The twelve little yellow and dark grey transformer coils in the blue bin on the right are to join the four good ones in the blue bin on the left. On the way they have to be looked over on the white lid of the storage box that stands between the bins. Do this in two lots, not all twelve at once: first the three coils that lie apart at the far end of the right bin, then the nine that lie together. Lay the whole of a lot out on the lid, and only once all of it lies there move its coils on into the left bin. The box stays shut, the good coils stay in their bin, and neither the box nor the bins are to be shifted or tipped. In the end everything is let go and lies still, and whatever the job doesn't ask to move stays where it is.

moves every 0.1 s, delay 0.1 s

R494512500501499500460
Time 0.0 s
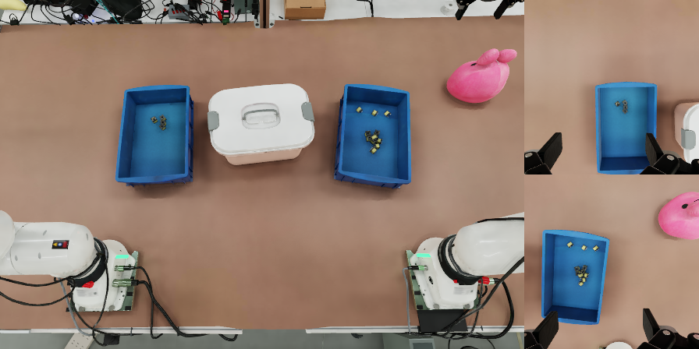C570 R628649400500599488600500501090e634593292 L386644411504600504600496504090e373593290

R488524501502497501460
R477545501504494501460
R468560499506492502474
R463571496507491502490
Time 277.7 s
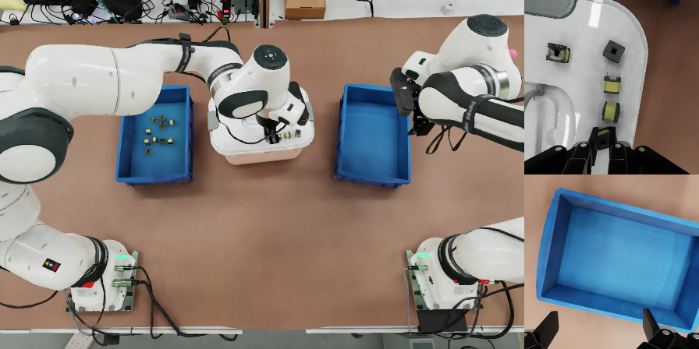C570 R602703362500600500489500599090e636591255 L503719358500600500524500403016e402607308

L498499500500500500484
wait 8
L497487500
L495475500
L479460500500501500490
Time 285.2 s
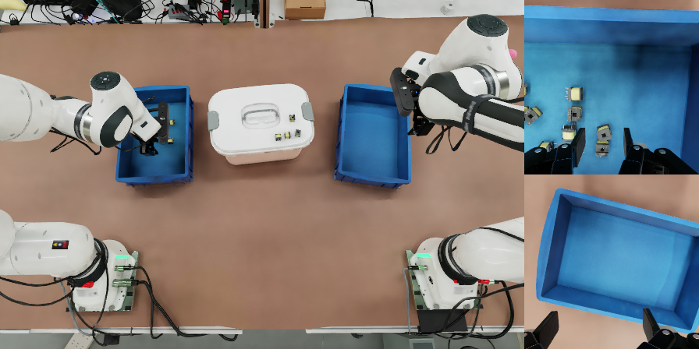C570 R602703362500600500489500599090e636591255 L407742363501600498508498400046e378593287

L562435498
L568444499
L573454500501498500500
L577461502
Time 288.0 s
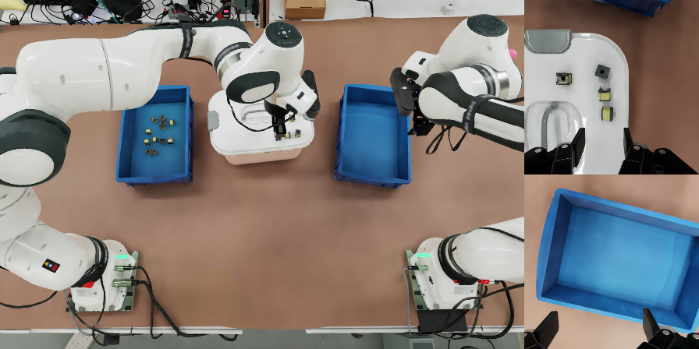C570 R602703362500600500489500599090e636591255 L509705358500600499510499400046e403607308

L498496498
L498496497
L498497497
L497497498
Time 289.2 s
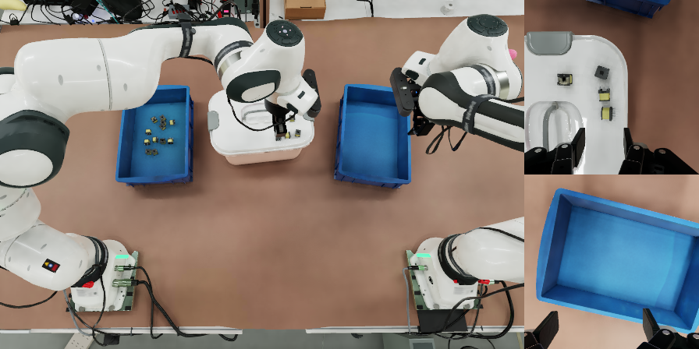C570 R602703362500600500489500599090e636591255 L509703358500600499510500400046e403607307

hold
hold
hold
hold
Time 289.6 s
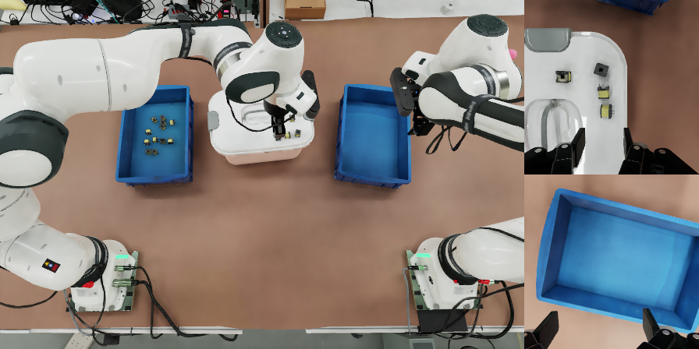C570 R602703362500600500489500599090e636591255 L508704357499600500510500400046e403607307

hold
hold
hold
hold
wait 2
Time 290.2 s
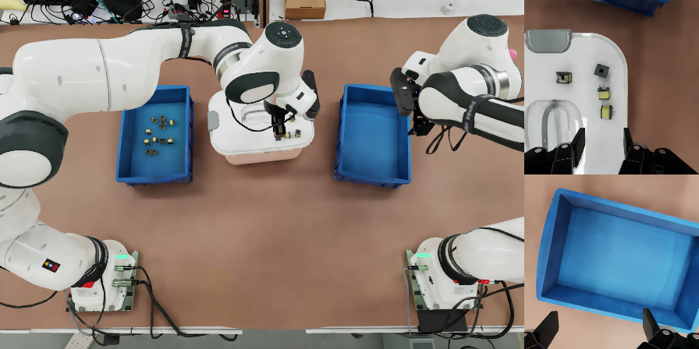C570 R602703362500600500489500599090e636591255 L508704357500600500510500400046e403607307

L504511501
L507522502500502500500
L507534502
L508543503
L508543503
L508539503
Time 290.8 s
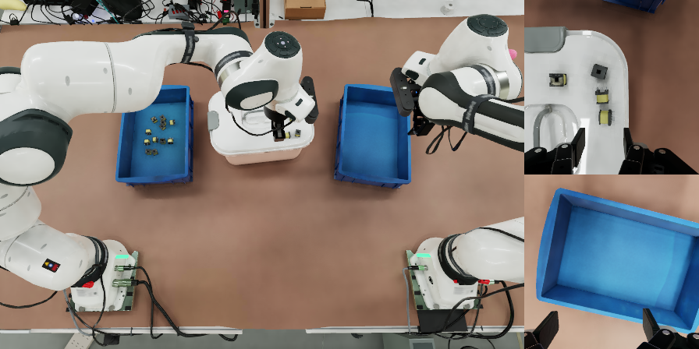C570 R602703362500600500489500599090e636591255 L508710357500600501508501400046e404608308

L506527502
L505516501
L504508501
L504504502
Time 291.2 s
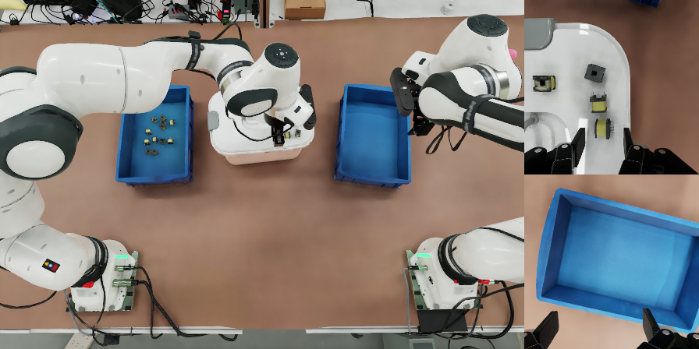C570 R602703362500600500489500599090e636591255 L508718357500600499508499400046e405610311

L504504502
L504504502
L504504502
L504504502
L504503501
L504503502
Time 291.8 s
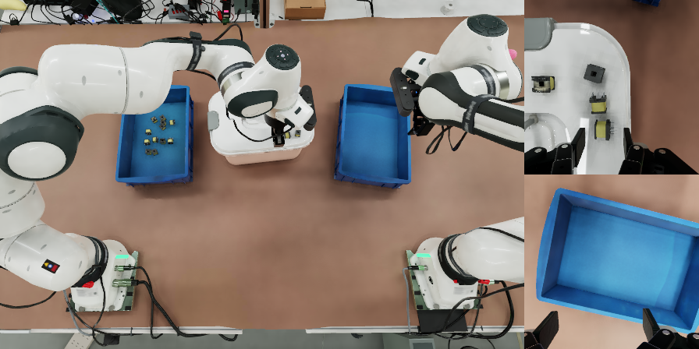C570 R602703362500600500489500599090e636591255 L509718357500600500508500400046e405610311

L504502502
L504501502
L503500502
L503500502
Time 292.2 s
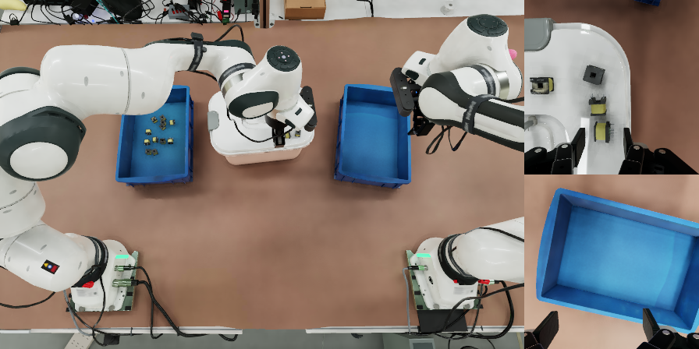C570 R602703362500600500489500599090e636591255 L509719357500600500508500400046e406611311

L502500501500501500460
L501499500500501500460
L500499499500501500460
L499499498500501501473
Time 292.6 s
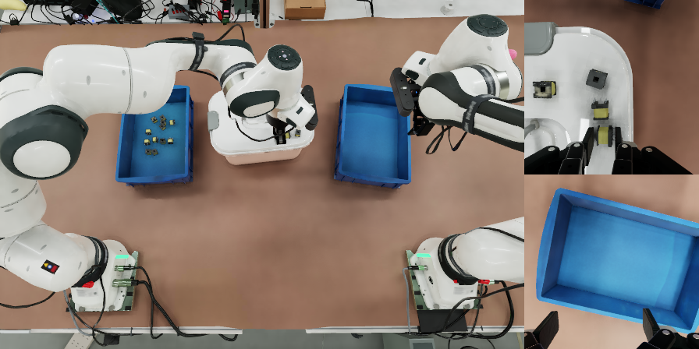C570 R602703362500600500489500599090e636591255 L510719358500600500508500400021e406611311

L498499499500501501485
L498499499500501501485
L498499499499501501485
L498499499
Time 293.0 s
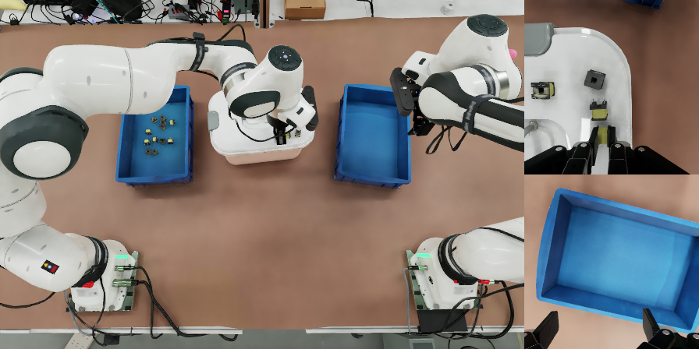C570 R602703362500600500489500599090e636591255 L510719358500600500508500400015e406611311

hold
hold
hold
hold
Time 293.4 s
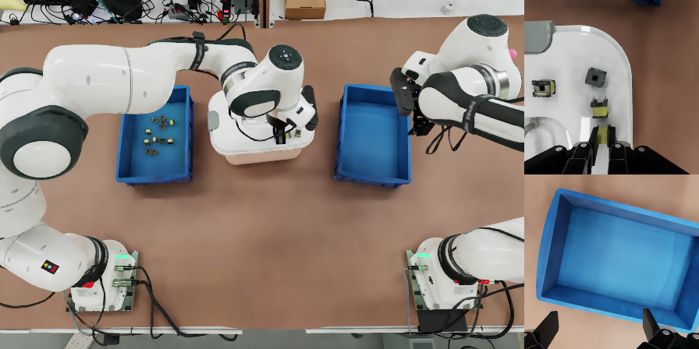C570 R602703362500600500489500599090e636591255 L509719358499600500507500400015e406611311

hold
hold
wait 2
L499489499
L498478499
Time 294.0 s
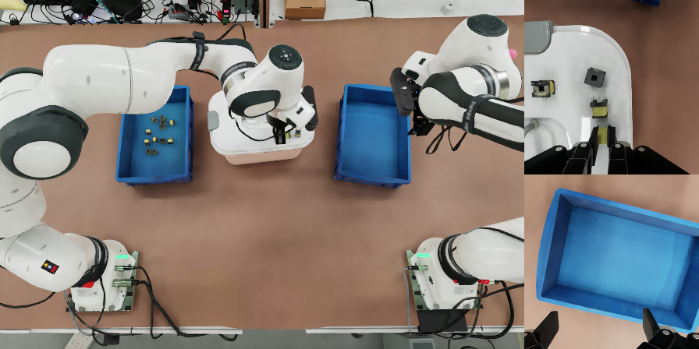C570 R602703362500600500489500599090e636591255 L509719358499600500507500400015e406611311

L484463500
L470450501
L444452502
L423457503
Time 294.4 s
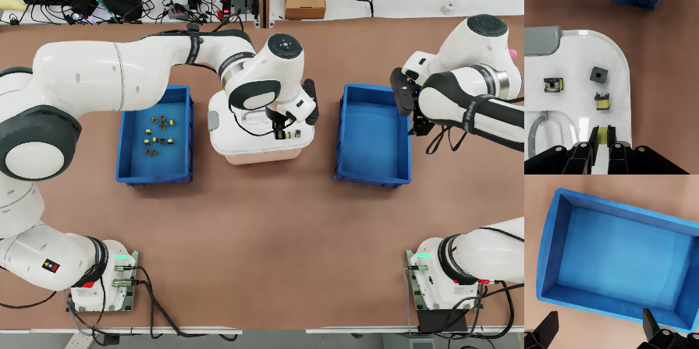C570 R602703362500600500489500599090e636591255 L508711359500600498506498400016e404609309

L405476500
L395493497503498501490
L394508496504498501490
L395517495504498500490
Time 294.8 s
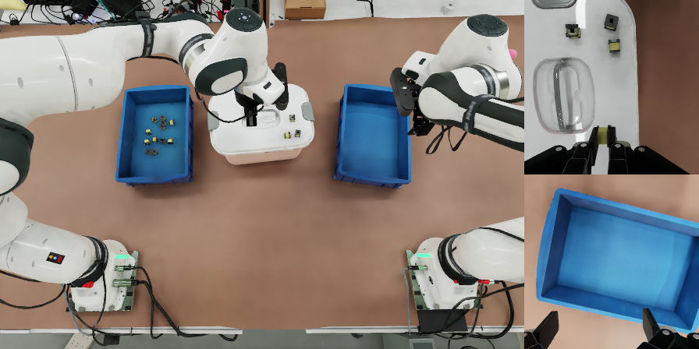C570 R602703362500600500489500599090e636591255 L487702361500600496505496400016e393599299

L397524496504497500490
L399527498505497500490
L402531500505497500490
L406533499505497500490
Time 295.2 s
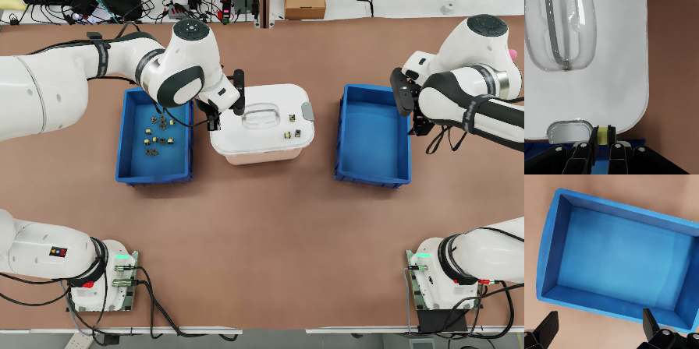C570 R602703362500600500489500599090e636591255 L461709362500600496504496400016e386593285

L409537499504497500490
L412539498504497499490
L416544498504497499490
L419547498503497499490
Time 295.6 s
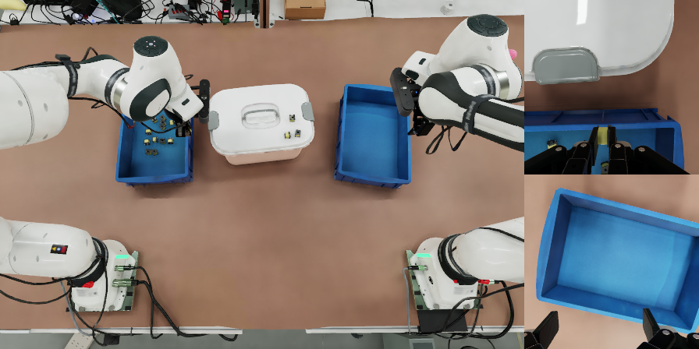C570 R602703362500600500489500599090e636591255 L437721364499600497504497400016e383592280

L426551497503497499490
L433555497503497499490
L448556497503498500490
L460556498
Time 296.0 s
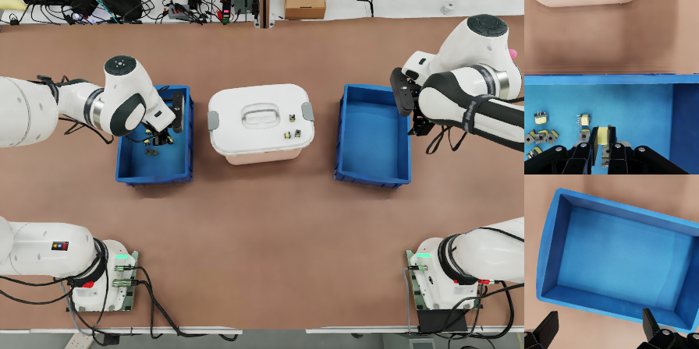C570 R602703362500600500489500599090e636591255 L417735364500600499505499400016e380592283

L474549498
L484541498
L490529498501497500490
L492519498501497500490
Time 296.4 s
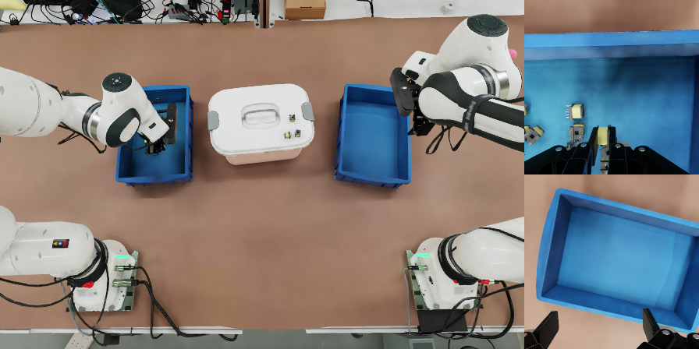C570 R602703362500600500489500599090e636591255 L410749364500600498503498400016e379595294

L493511500502497500490
L493507501502496500490
L493505501503496500490
L493505501502496500490
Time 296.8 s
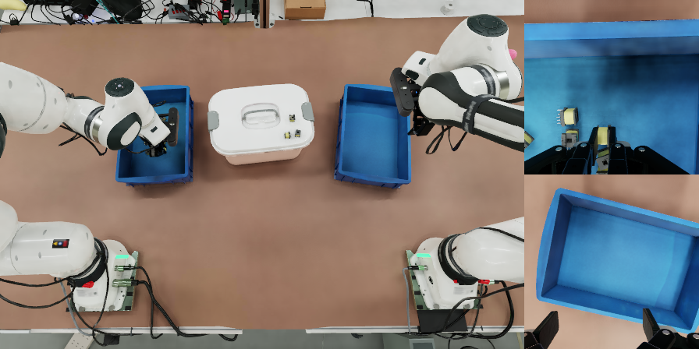C570 R602703362500600500489500599090e636591255 L410753363500600498503498400016e378596299

L493505501502497500490
L493505500502497500490
L494504501502497500490
L494503500502497500490
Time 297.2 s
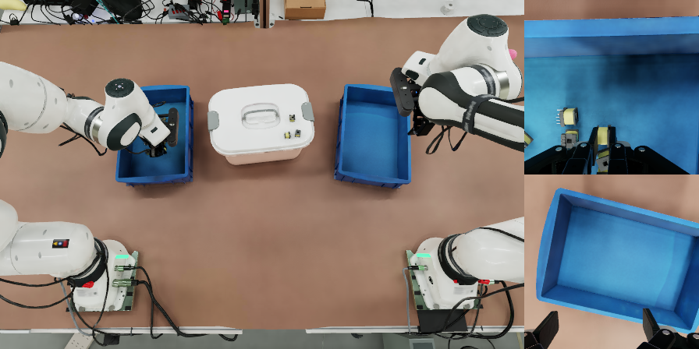C570 R602703362500600500489500599090e636591255 L410753363500600498503498400016e378597300

L494502500502497500490
L494502501502497500490
L494502499502497501518
L495502497501498501518
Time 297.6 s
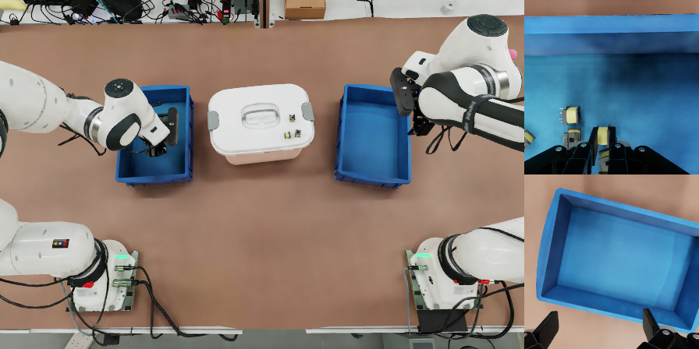C570 R602703362500600500489500599090e636591255 L409754364500600499504499400016e378597300

L498501496501499500518
L500500495500500500509
L500499496
L500499498
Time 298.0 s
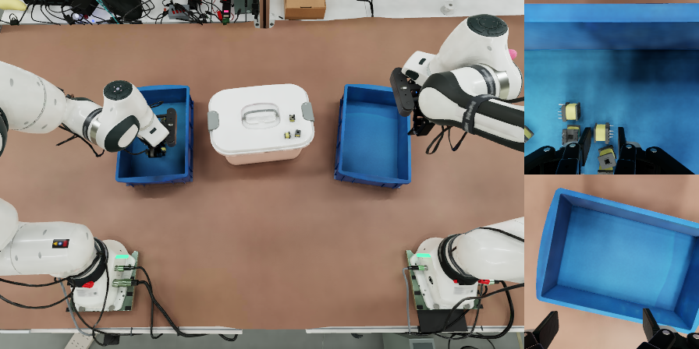C570 R602703362500600500489500599090e636591255 L408755364500600499506499400033e378597301

L500498499
L500498500
L499498500
L499498500
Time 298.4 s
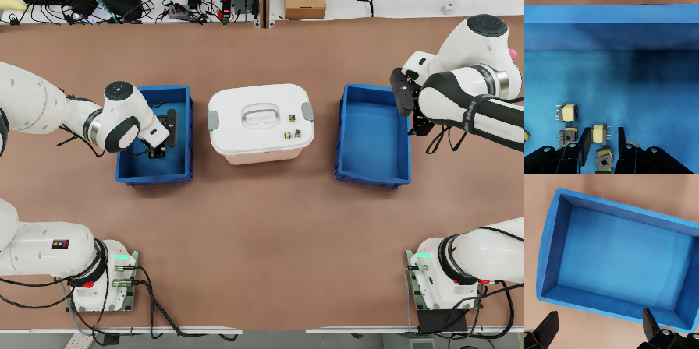C570 R602703362500600500489500599090e636591255 L409755364500600499506499400033e378597301

L499498500
L499498500
L500498500
L500498500
L500498500
L500498500
L500498500
L500498500
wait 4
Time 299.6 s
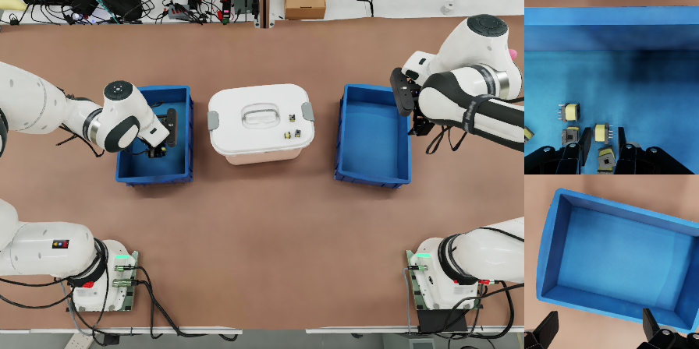C570 R602703362500600500489500599090e636591255 L409754364500600500506500400033e378597300

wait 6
L501485500
L503470500
L513448500501501500511
L521430501502502500511
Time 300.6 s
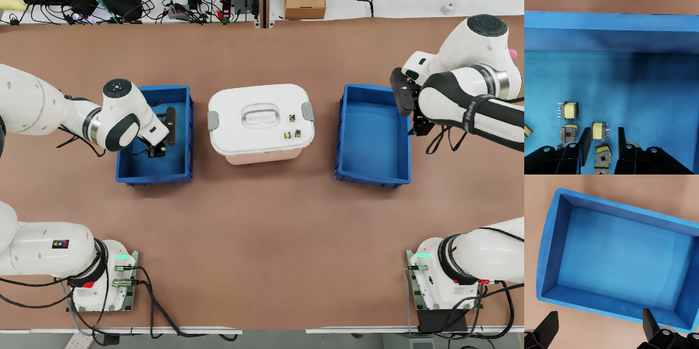C570 R602703362500600500489500599090e636591255 L409751363500600498508498400034e378596296

L535422501502502501510
L546421502502502501500
L560430502502502501500
L569440503
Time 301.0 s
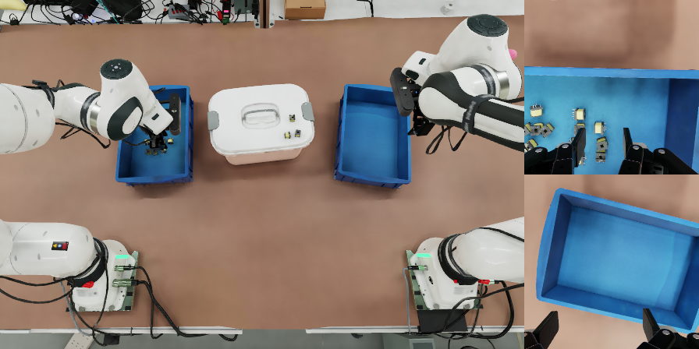C570 R602703362500600500489500599090e636591255 L419730362500600499508499400044e381591277

L577453504
L582461505
L585469507
L588474509497500498500
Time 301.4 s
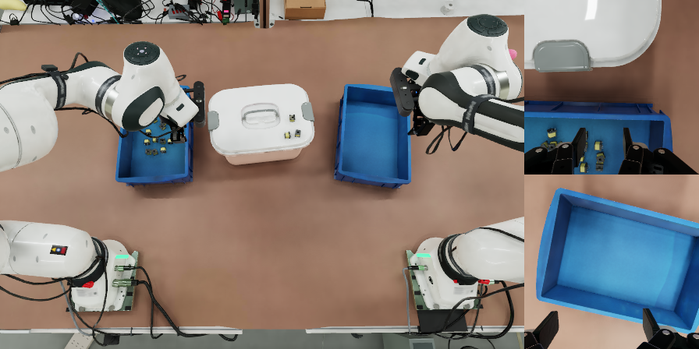C570 R602703362500600500489500599090e636591255 L440713359499600502507502400044e382591269

L591482512497500499500
L593488515497500499500
L596493516497500499500
L598497517496500499500
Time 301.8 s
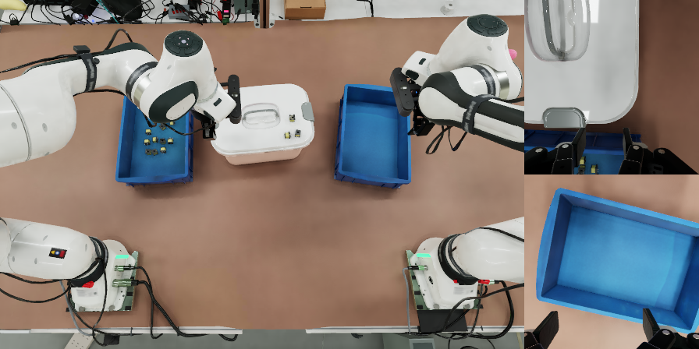C570 R602703362500600500489500599090e636591255 L465703356499600503508503400044e386592276

L599500517496499499500
L600502518496499499500
L596506519496499499500
L592510520496499499500
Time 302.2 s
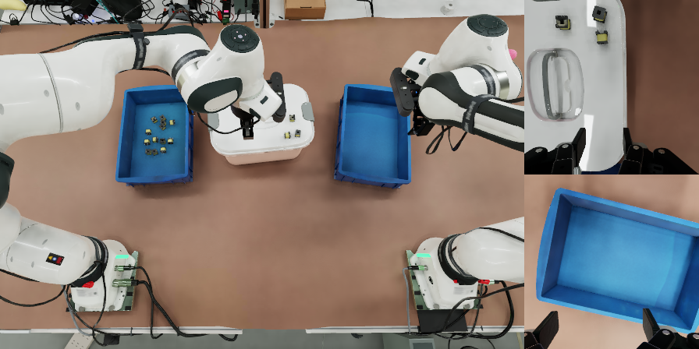C570 R602703362500600500489500599090e636591255 L491699354499600503507503400044e393597292

L576516522497498499500
L562520524498498499500
L539520526
L523517526
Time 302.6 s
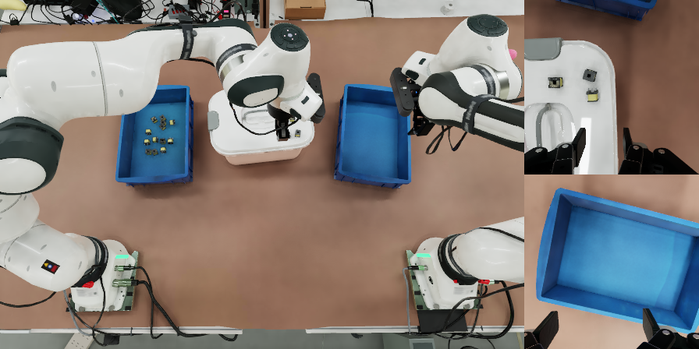C570 R602703362500600500489500599090e636591255 L512700353500600500507500400044e404606305

L511512526
L505509525
L504508524
L504509523
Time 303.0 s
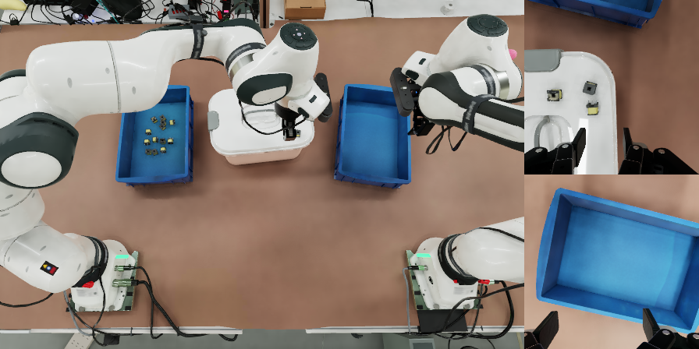C570 R602703362500600500489500599090e636591255 L515701354500600499507499400044e407609308

L504510519
L505510513
L504509506
L503505502
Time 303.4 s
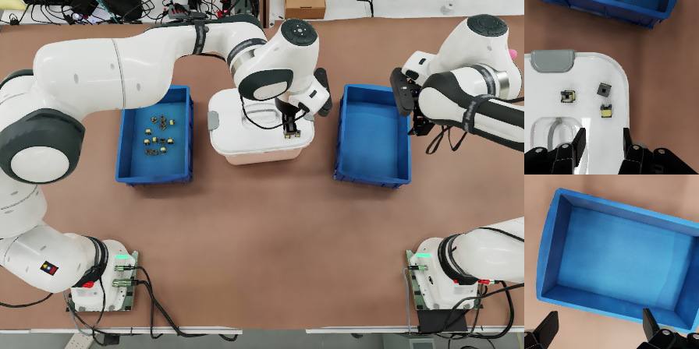C570 R602703362500600500489500599090e636591255 L516703359500600501508501400044e408611310

hold
L500496498
L499495497
L498496497
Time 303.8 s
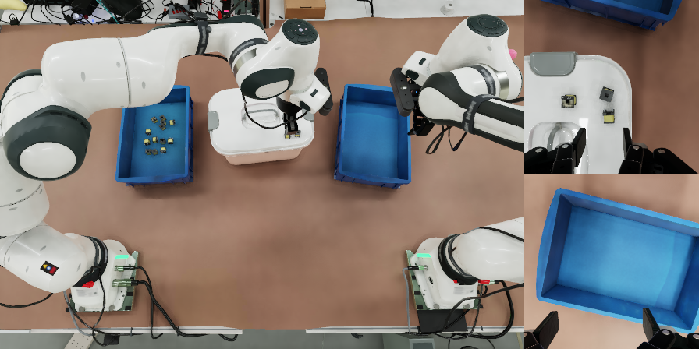C570 R602703362500600500489500599090e636591255 L517705360500600500509500400044e409613312

L497497497
L496498498
L496498499
L496498500
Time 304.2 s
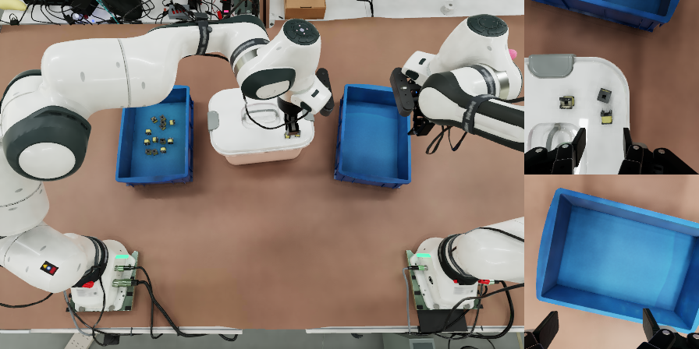C570 R602703362500600500489500599090e636591255 L517704359500600500508500400044e409613312

L496499500
L496499500
L496501500
L497502499
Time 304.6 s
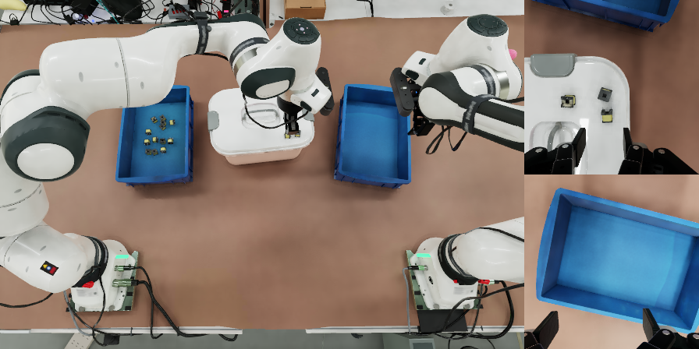C570 R602703362500600500489500599090e636591255 L517703359500600500509500400044e409613311

L497502499
L498502500
hold
hold
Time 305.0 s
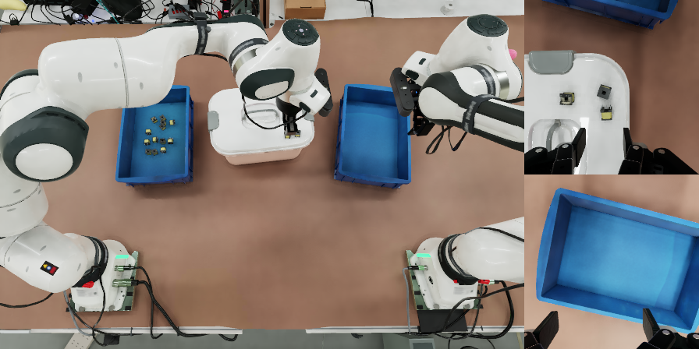C570 R602703362500600500489500599090e636591255 L516704359499600500509500400044e408612311

hold
L502500500
L502500500
hold
hold
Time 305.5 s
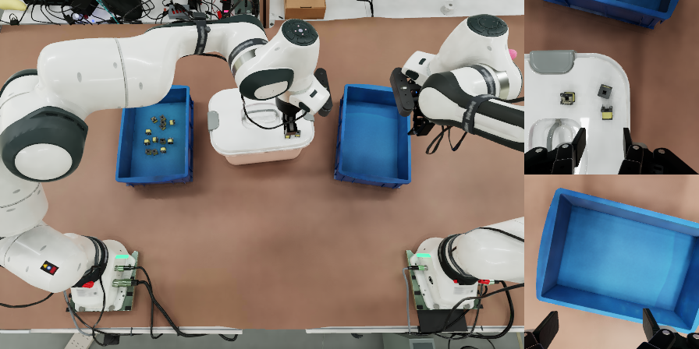C570 R602703362500600500489500599090e636591255 L516704359500600500509500400044e408612311

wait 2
L504510501
L508521502499501500500
L509533502499502500500
L509543502
